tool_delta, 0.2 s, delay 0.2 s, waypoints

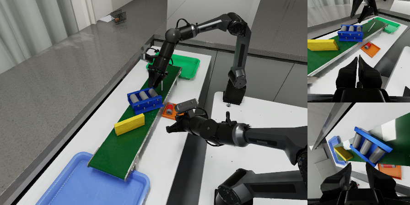R -2 506 673, -36 79 -49, 48 61 64, 39. L 95 533 496, -35 52 78, 91 0 41, 0. Camera 683, 0 67 74, 100 0 0

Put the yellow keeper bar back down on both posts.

R508465531490503460501 L485498499500495500500
